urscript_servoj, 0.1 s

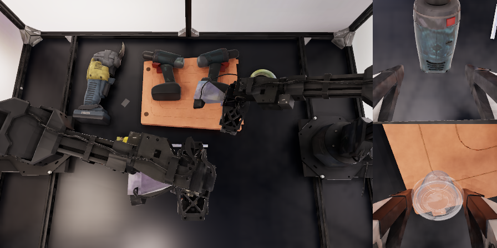R joints -16 8 30 -1 53 0, 95 -142 53, 0 -1 -100, 96 -26 0, 46. L joints -15 31 -40 0 99 164, -124 -19 221, 0 1 -100, 100 2 0, 60. Camera -147 -15 819, 27 2 -96, 2 -100 -1
servoj([-0.2810, 0.1334, 0.5252, -0.0146, 0.9266, 0.0027]) # right
rq_move(62) # right
servoj([-0.2590, 0.5395, -0.6939, 0.0009, 1.7308, 2.8711]) # left
rq_move(2) # left

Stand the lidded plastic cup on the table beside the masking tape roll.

servoj([-0.2807, 0.0814, 0.4981, -0.0127, 0.9932, 0.0022]) # right
rq_move(71) # right
rq_move(0) # left
